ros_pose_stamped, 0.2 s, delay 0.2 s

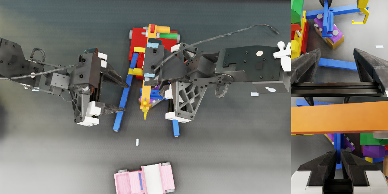R 63 -31 83, 3 50 -87, 100 -7 -1, 4. L 51 56 68, -5 -83 -56, -100 6 0, 49. Camera -149 -10 780, 27 2 -96, 3 -100 -1
right_pose: {position: {x: 0.0631, y: -0.0306, z: 0.0831}, orientation: {x: -0.706, y: -0.659, z: -0.187, w: 0.180}}
right_gripper: {position: 0.0039}
left_pose: {position: {x: 0.0515, y: 0.0558, z: 0.0681}, orientation: {x: 0.607, y: -0.642, z: 0.321, w: 0.341}}
left_gripper: {position: 0.0492}

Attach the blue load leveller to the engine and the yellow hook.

right_pose: {position: {x: 0.0620, y: -0.0311, z: 0.0900}, orientation: {x: -0.705, y: -0.659, z: -0.188, w: 0.181}}
right_gripper: {position: 0.0000}
left_pose: {position: {x: 0.0499, y: 0.0512, z: 0.0674}, orientation: {x: 0.630, y: -0.609, z: 0.346, w: 0.335}}
left_gripper: {position: 0.0191}
